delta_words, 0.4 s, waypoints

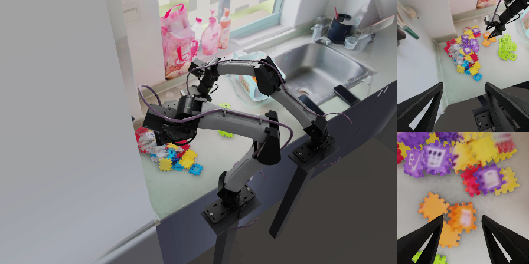R -8 1058 1056, -41 89 -21, -43 2 90, 67. L -78 796 674, -19 79 58, 95 0 31, 72. Camera 1093, 1 76 65, 100 -1 0

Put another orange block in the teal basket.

R right 2 down 15 near 1 tipright 1 open 1 L right 0 tipaway 0 close 1
